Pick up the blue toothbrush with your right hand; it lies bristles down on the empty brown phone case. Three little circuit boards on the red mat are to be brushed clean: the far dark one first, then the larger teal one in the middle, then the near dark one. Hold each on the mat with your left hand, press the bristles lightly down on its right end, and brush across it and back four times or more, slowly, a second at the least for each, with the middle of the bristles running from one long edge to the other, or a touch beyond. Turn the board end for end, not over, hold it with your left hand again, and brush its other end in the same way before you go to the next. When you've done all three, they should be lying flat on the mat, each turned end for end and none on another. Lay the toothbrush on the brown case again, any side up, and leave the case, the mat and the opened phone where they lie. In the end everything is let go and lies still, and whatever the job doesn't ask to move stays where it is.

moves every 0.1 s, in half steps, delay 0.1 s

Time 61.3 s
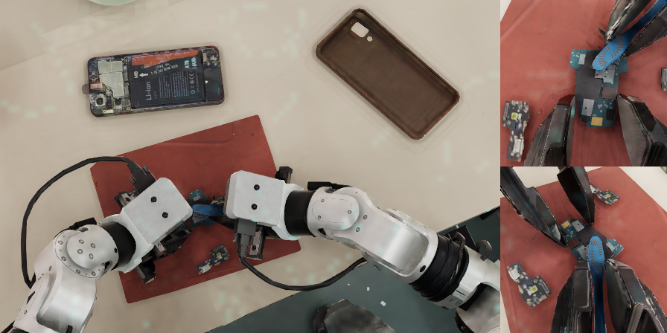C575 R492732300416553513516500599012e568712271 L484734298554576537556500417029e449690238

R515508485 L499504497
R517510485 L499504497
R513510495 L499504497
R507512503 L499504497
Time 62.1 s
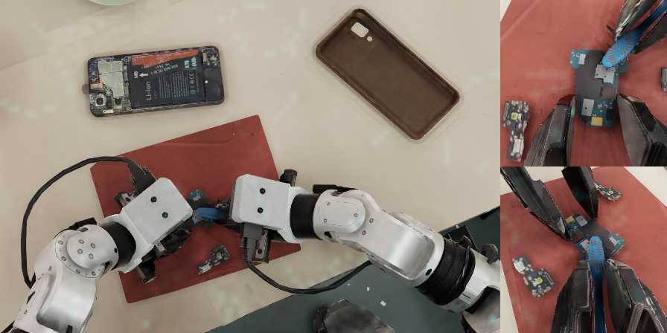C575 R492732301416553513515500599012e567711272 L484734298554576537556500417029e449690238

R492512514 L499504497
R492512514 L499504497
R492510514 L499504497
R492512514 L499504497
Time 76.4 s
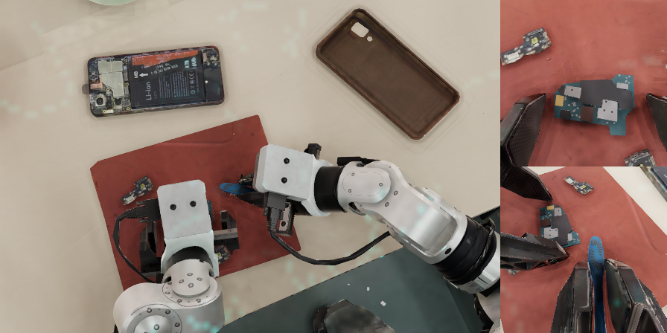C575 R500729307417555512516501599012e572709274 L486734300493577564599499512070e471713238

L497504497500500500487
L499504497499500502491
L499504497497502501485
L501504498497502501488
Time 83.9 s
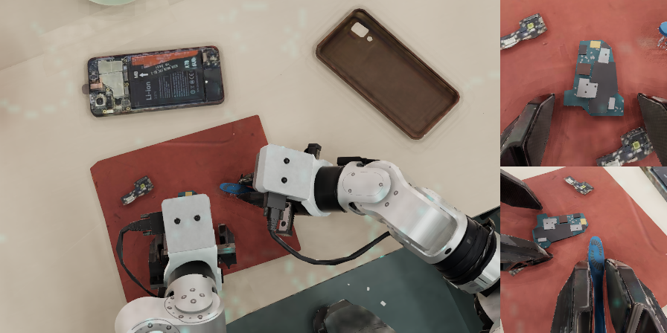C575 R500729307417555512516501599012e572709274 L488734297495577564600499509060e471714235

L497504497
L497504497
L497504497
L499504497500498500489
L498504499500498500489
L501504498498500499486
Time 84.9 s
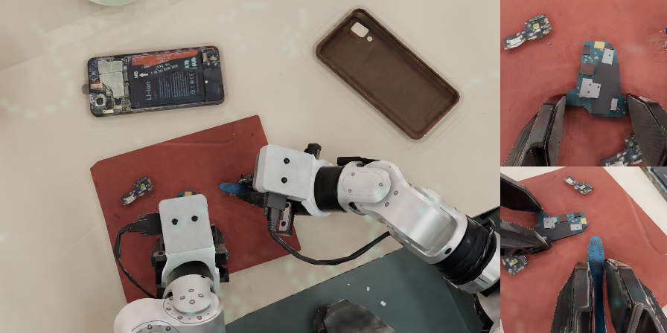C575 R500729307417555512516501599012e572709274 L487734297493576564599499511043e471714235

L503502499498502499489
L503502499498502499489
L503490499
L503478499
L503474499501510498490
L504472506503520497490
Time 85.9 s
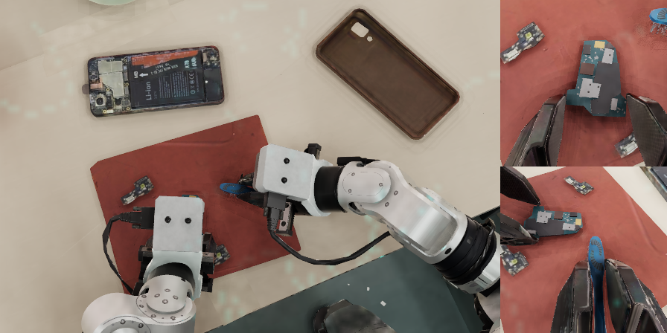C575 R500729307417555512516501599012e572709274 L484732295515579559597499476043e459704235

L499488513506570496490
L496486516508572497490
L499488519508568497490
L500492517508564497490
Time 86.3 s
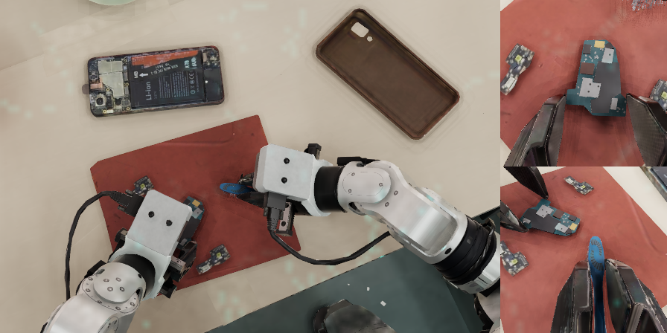C575 R500729307417555512516501599012e571709274 L483732295537579549582497443043e450694234

R495500496 L500494515508552497490
R490500492 L496494516509544499490
R480500485 L496494516508532501490
R472502478 L496494516508522501490
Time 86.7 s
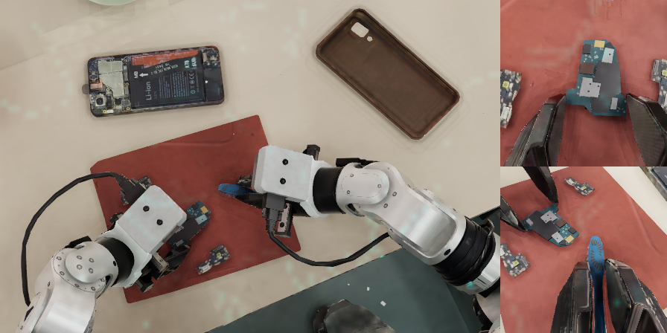C575 R498729306417555512516502599012e571709274 L483734295551578537563496422043e448690235

R473500481 L498498514508512501490
R480500485 L498502514506504500490
R489500491 L499500513506500500490
R493500495 L499500513
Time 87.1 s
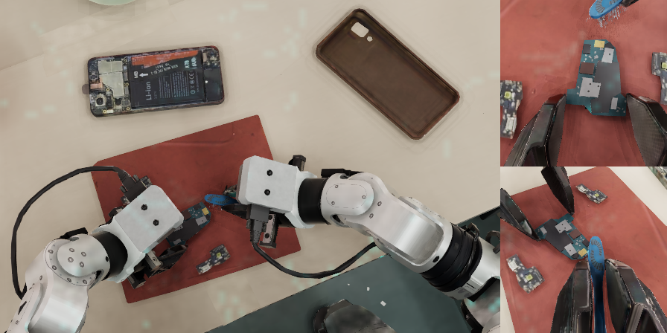C575 R495729303417555512516502599012e568710274 L482734295554577535558497419043e448689236

R494500498 L500500511
R496500498 L500500511
R496500498 L500498511
L500498511
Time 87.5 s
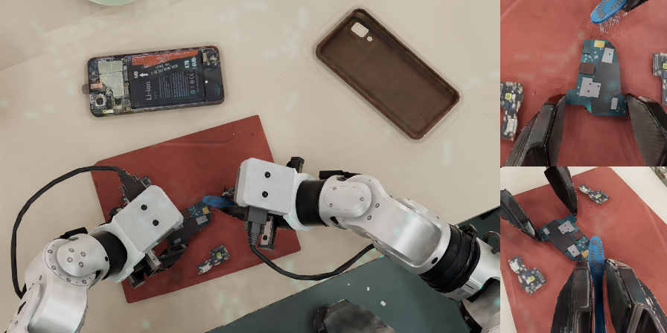C575 R495729303417555512516502599012e568710274 L482734295554576536558497418043e448689236

L500500511
L500500511
L500498511
L500498511
R499502493 L500498511
R498506484 L500500511
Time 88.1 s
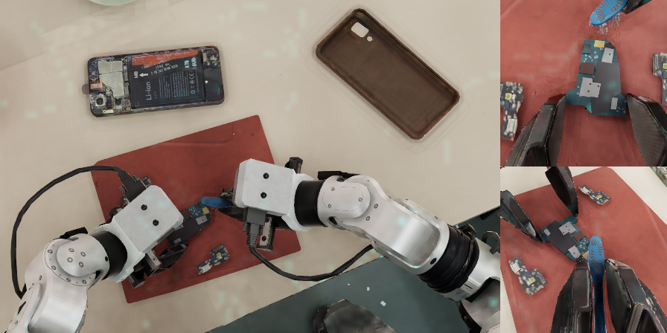C575 R494729303417555512516502599012e568711273 L482734295554576536558497418043e448689236

R496508477 L500500511
R497508475500498500490 L500498511
R496508477 L500498511
R498508480 L500500511
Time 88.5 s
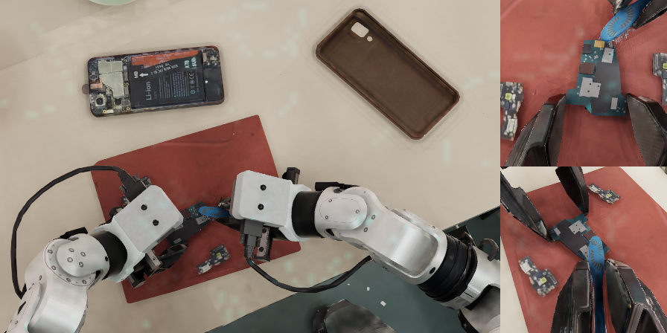C575 R494730299417555512515501599012e568712271 L482734295554576536558497418043e448689236

R500512485 L500500511
R501518492 L500498511
R500520496 L500498511
R502518501 L500500511
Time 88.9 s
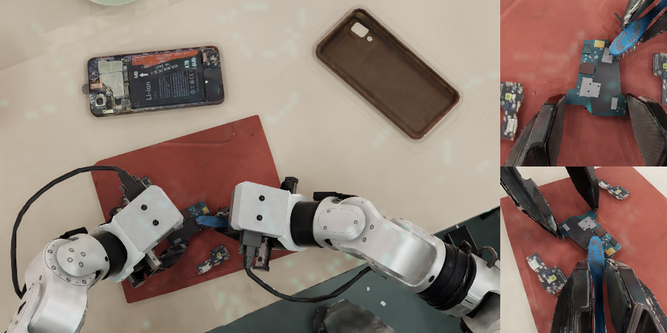C575 R493732298417554512515500599012e568712270 L482734295554576536558497418043e448689236

R503516503 L500500511
R501514507 L500498511
R497514512 L500498511
R494514515496500494490 L500498511
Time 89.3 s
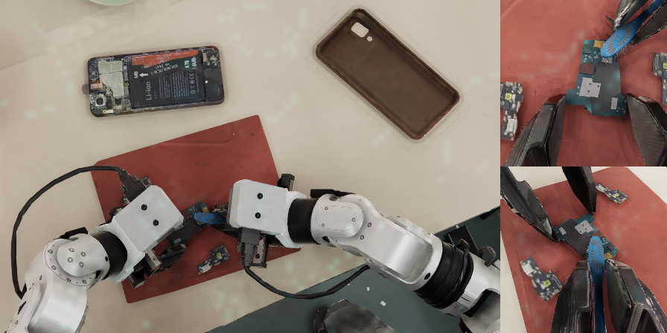C575 R492732299416553512514500599012e567712271 L482734295554576536558497418043e448689236

R494514515495500496490 L500498511
R494514515 L500498511
R494512515 L500498511
R493512517498502495490 L500498511
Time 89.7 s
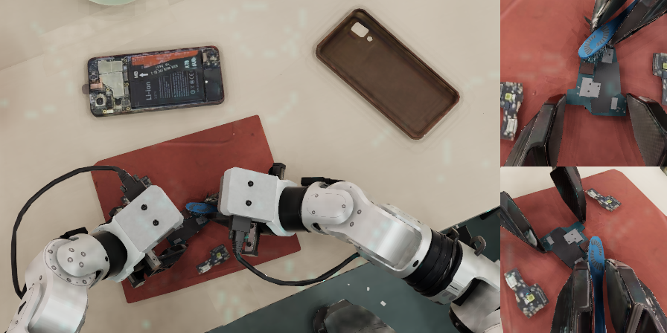C575 R489732302416553511513501599012e565711273 L482734295554576536558497418043e448689236

R497512514 L500498511
R497512512 L500498511
R496512509 L500498511
R502510501 L500498511
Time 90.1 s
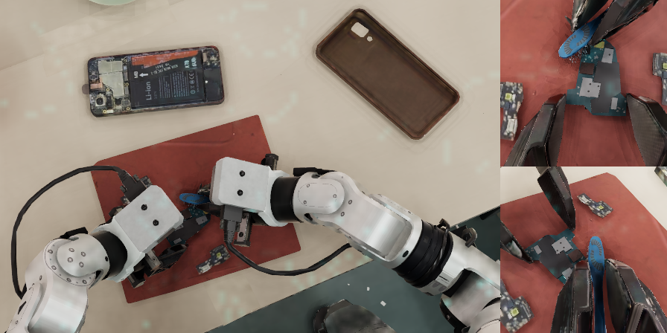C575 R487732305416553512514500599012e563711275 L482734295554576536558497418043e448689236

R507510492 L500498511
R512510486 L500498511
R516510481 L500498511
R520510478 L500498511
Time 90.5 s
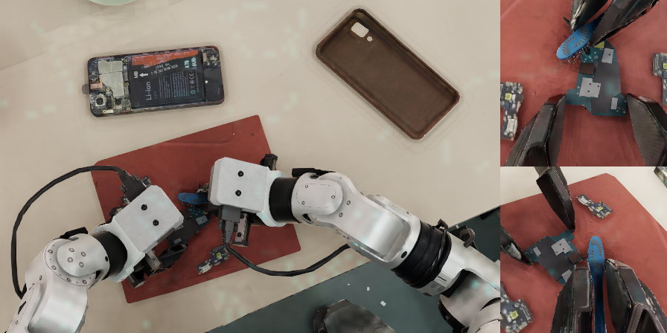C575 R488732303416553512514500599012e564711274 L482734295554576536558497418043e448689236

R520510478 L500498511
R520510478 L500498511
R520510478 L500498511
R521510476 L500498511
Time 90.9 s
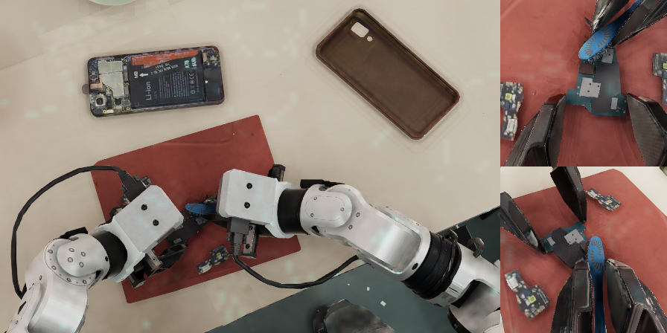C575 R490732301416553512514499599012e566712272 L482734295554576536558497418043e448689236

R519510480 L500498511
R518512483 L500498511
R519512486 L500498511
R514512493 L500498511
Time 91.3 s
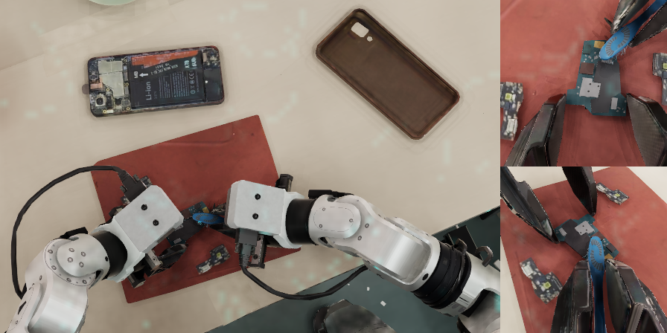C575 R492732298416553512514499599012e568712271 L482734295554576536558497418043e448689236

R508514501495500496490 L500498511
R503514510495500496490 L500498511
R498514514495500496490 L500498511
R496512516495502496490 L500498511
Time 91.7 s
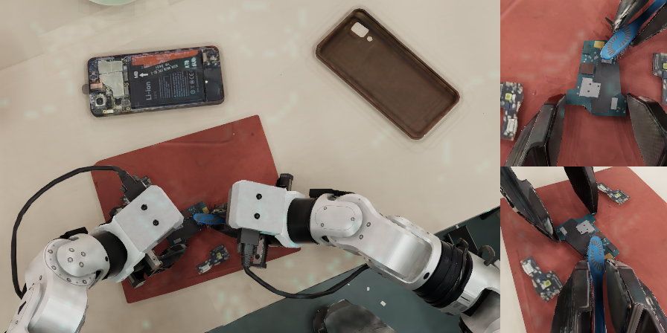C575 R491732300416553511513499599012e567712271 L482734295554576536558497418043e448689236

R496512516495502496490 L500498511
R496512516495502496490 L500498511
R494512515495502496490 L500498511
R493512517495502496490 L500498511
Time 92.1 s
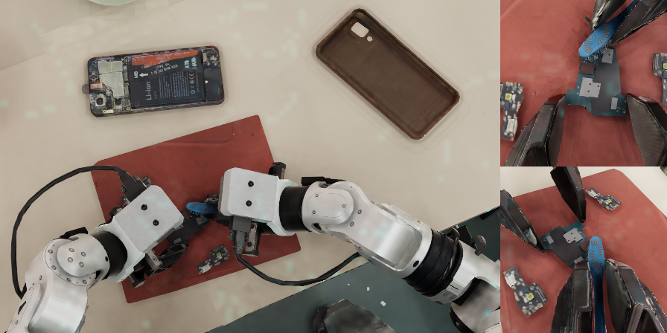C575 R489732303416553511513500599012e565711274 L482734295554576536558497418043e448689236

R495512513495502496490 L500498511
R495512511495502496490 L500498511
R496510509 L500498511
R502510501 L500498511
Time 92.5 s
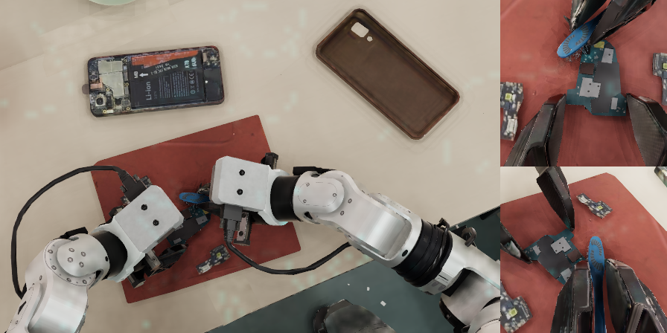C575 R487732305416553511514500599012e563711275 L482734295554576536558497418043e448689236

R507510492 L500498511
R513510484 L500498511
R517510479 L500498511
R520510478 L500498511
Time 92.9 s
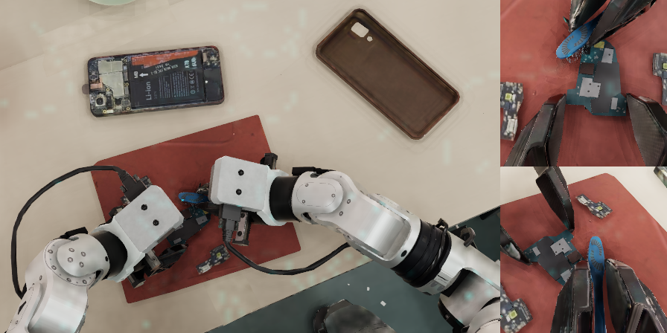C575 R488732304416553512514500599012e563711274 L482734295554576536558497418043e448689236

R520510478 L500498511
R520510478 L500498511
R521510476 L500498511
R521510476 L500498511
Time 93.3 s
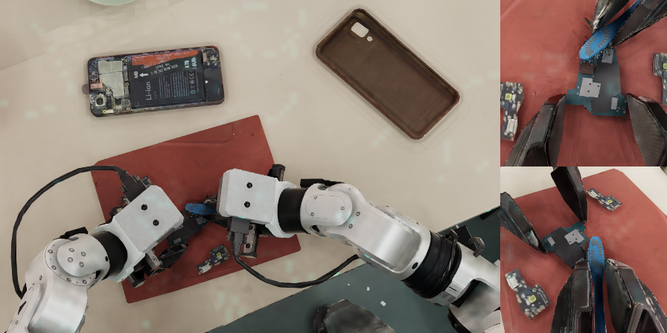C575 R490732301416553512514500599012e566712272 L482734295554576536558497418043e448689236

R519510480 L500498511
R519512484 L500498511
R519512486 L500498511
R513512495 L500498511
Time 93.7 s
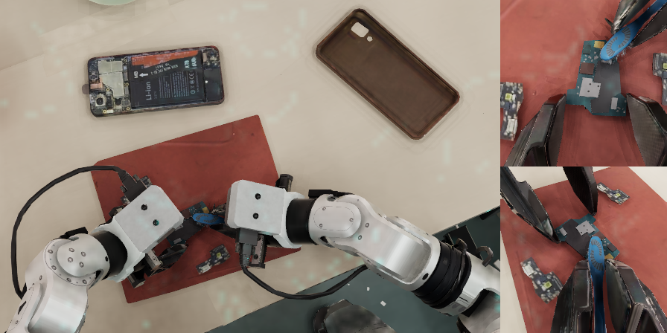C575 R492732298416553512514500599012e568712270 L482734295554576536558497418043e448689236

R509514504 L500498511
R503514510 L500498511
R498512514 L500498511
R496514516496502494490 L500498511
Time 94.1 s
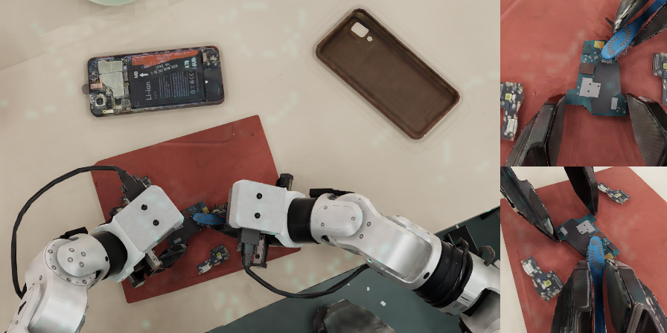C575 R491732300416553511513500599012e567712271 L482734295554576536558497418043e448689236

R496514516495502496490 L500498511
R494514515495502496490 L500498511
R494512515 L500498511
R494512515495502496490 L500498511
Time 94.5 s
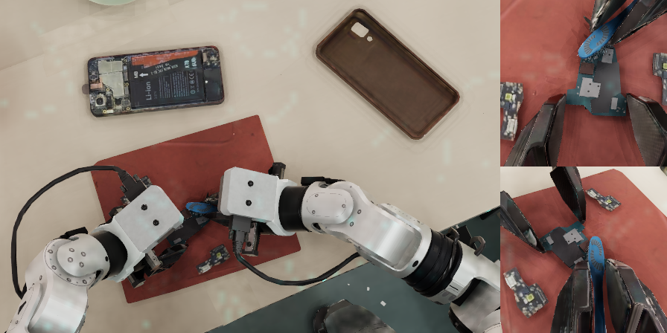C575 R489732303416553511513500599012e564711274 L482734295554576536558497418043e448689236

R497512514 L500498511
R495512511 L500498511
R495510511 L500498511
R502510501 L500498511
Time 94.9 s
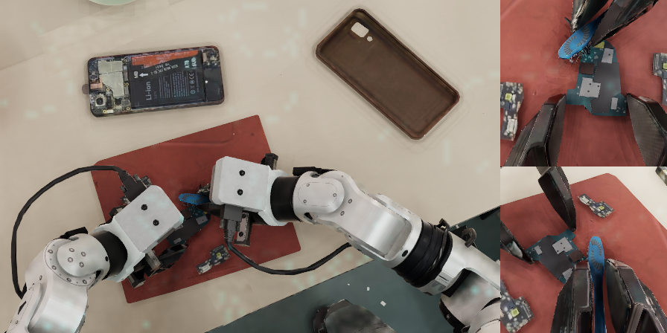C575 R487732305416553511513501599012e563711275 L482734295554576536558497418043e448689236

R509510493 L500498511
R515510485 L500498511
R518510482 L500498511
R519510480 L500498511
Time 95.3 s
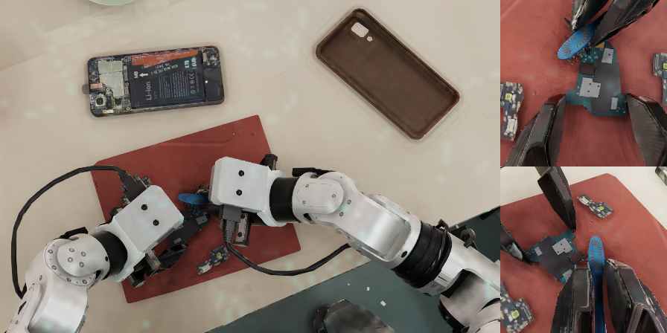C575 R488732303416553511514501599012e563711274 L482734295554576536558497418043e448689236

R520510478 L500498511
R520510478 L500498511
R522510479 L500498511
R520510478 L500498511
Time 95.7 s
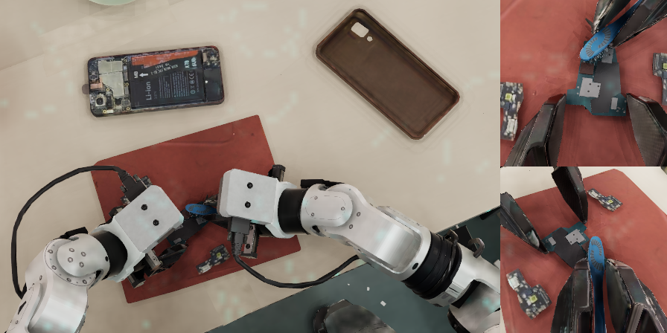C575 R490732300416553512514500599012e566712272 L482734295554576536558497418043e448689236

R519510480 L500498511
R518512483 L500498511
R519512486 L500498511
R515514495 L500498511
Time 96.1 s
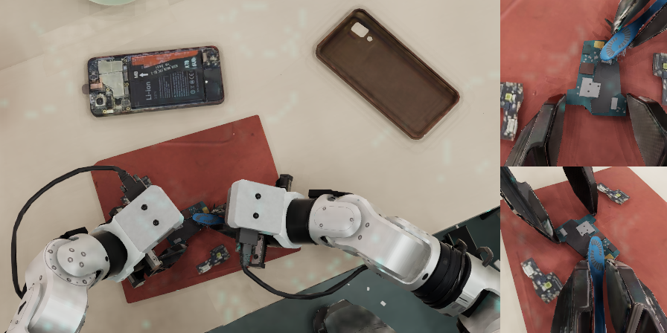C575 R492732298416553512514500599012e568712270 L482734295554576536558497418043e448689236

R510514502 L500498511
R503514510 L500498511
R498514514498502495490 L500498511
R496514516498502495490 L500498511
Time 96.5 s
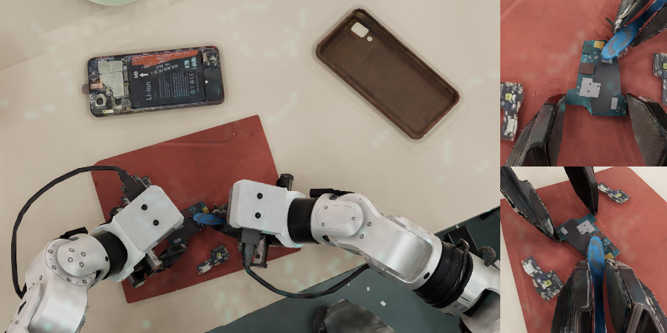C575 R491732300416552511513500599012e567712271 L482734295554576536558497418043e448689236

R496514516496502494490 L500498511
R495512517496502494490 L500498511
R494514515496502494490 L500498511
R494512515 L500498511
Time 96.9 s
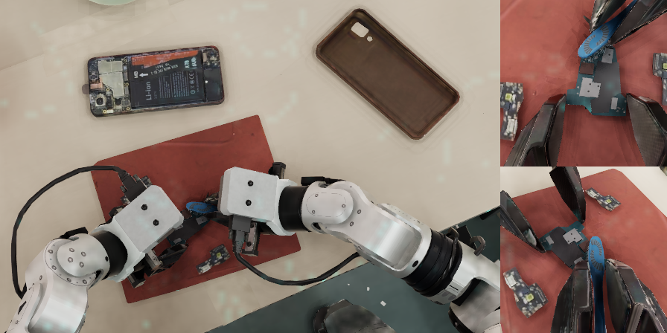C575 R489732303416553511513500599012e564711274 L482734295554576536558497418043e448689236

R495512513 L500498511
R497512512 L500498511
R496512509 L501498509
R502510501 L500498511
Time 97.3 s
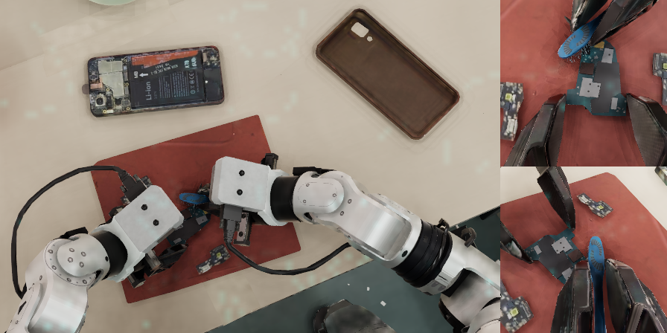C575 R487732305416553511514500599012e563711275 L482734295554576536558497418043e448689236

R507510492 L500498511
R513510484 L500498511
R517510479 L500498511
R520510478 L500498511
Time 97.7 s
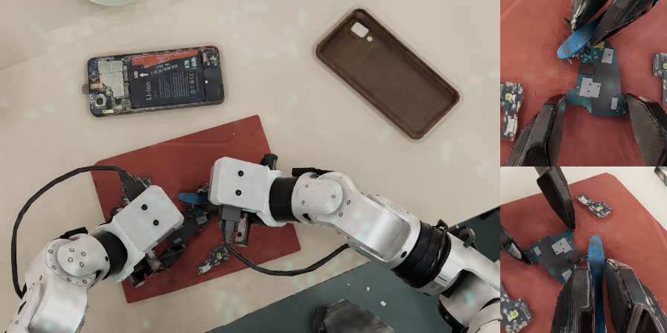C575 R488732303416553512514500599012e563711274 L482734295554576536558497418043e448689236

R520510478 L500498511
R520510478 L500498511
R520510478 L500498511
R520510478 L501498509
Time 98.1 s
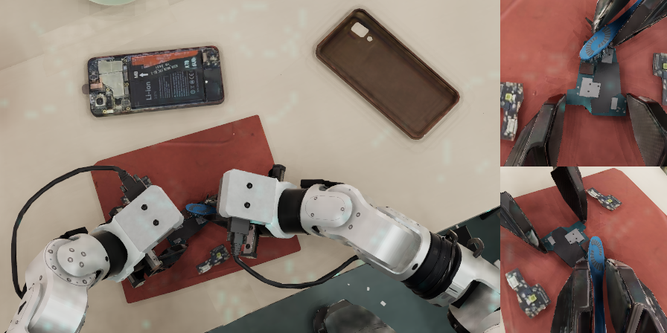C575 R491732300416553512514500599012e566712272 L482734295554576536558497418043e448689236

R519510480 L500498511
R518512483 L500498511
R519512486 L500500511
R514514493 L500498511
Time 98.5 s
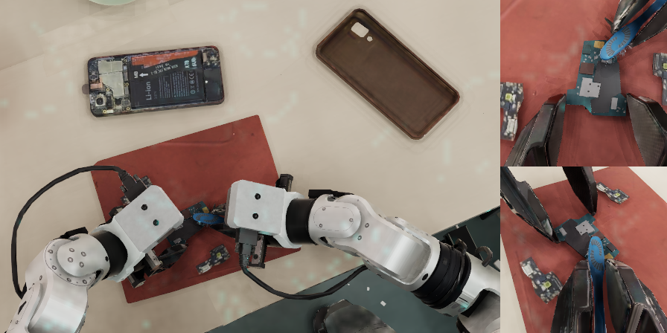C575 R492732298416553512514499599012e567712270 L482734295554576536558497418043e448689236

R508514501 L500498511
R503514510 L501498509
R498514514 L500498511
R496514516495502496490 L500498511
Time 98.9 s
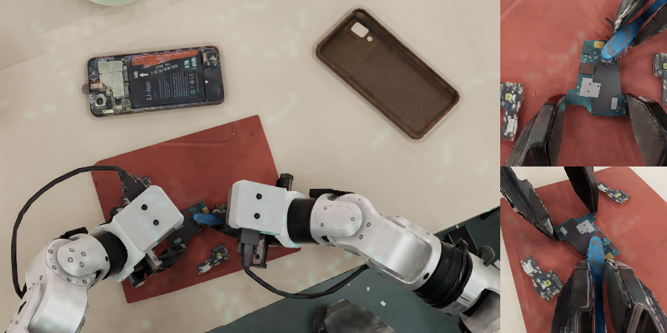C575 R491732300416553511513500599012e567712271 L482734295554576536558497418043e448689236

R496512516495502496490 L500498511
R496514516495502496490 L500498511
R496514516495502496490 L500498511
R497514514495502496490 L500498511
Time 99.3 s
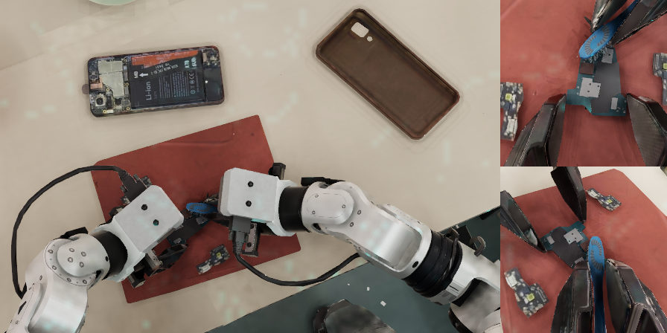C575 R489732302416553511513500599012e565711273 L482734295554576536558497418043e448689236

R497512512495502496490 L500498511
R500512511498502495490 L500498511
R501510509498502495490 L500498511
R499508508 L500498511
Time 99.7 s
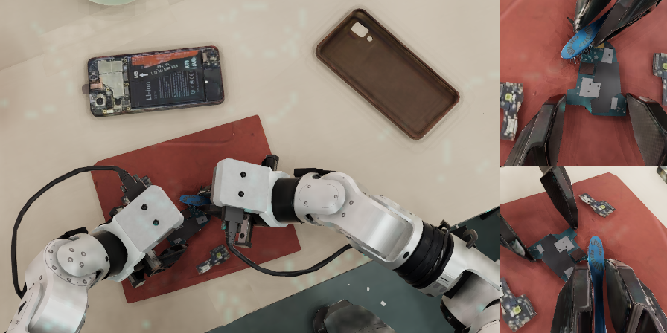C575 R488732304416553511513500599012e563711275 L482734295554576536558497418043e448689236

R500508504 L500498511
R504508502 L500498511
R504508500 L500498511
R504508500 L500498511
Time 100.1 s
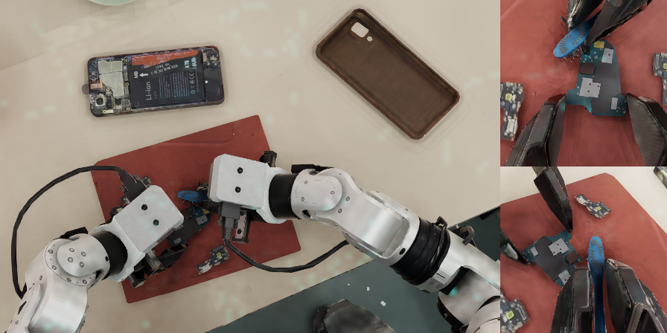C575 R488732305417554511513500599012e563711276 L482734295554576536558497418043e448689236

R504508500 L500498511
R505508498 L500498511
R504508500 L500498511
R503506499 L500498511
R503506499 L500498511
R510494497 L500498504
R514480497 L500498500
R519472497
R514466497
R519464475501492507490 L498492504500498500517
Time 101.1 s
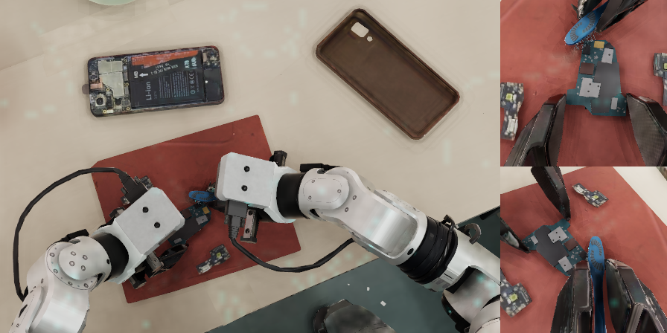C575 R491731305419558512515501599012e565710275 L483734295553576537558499419043e448689235

R528468453501486507490 L497486503500498500517
R533474436501480507490 L496466505500496500511
R529476430503478508490 L494448510504496502500
R522482440503480508490 L504452500504500502468
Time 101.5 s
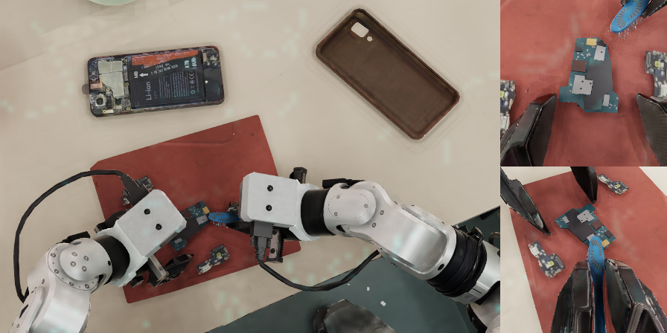C575 R499730294419558503506503600012e572709272 L482732293551579534559496420052e448688234

R515484452503482510490 L527460492510508497468
R502490473503488508490 L544472471510514497481
R495494485503494508490 L555476455510516497500
R492494493503496508490 L549484464508514497500
